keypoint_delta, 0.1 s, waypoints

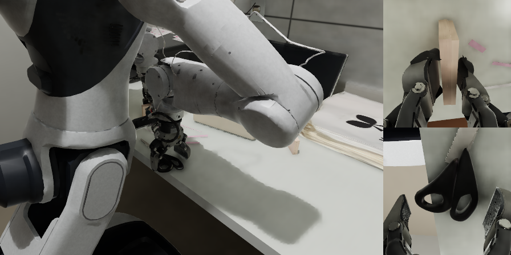R -64 483 671, -6 100 -1, 73 5 68, 94. L -141 460 992, 8 100 5, 46 1 -89, 16. Camera 492, 0 48 88, 100 0 0

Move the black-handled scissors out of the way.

R501502497502501505495501499 L499502499496501505502501493
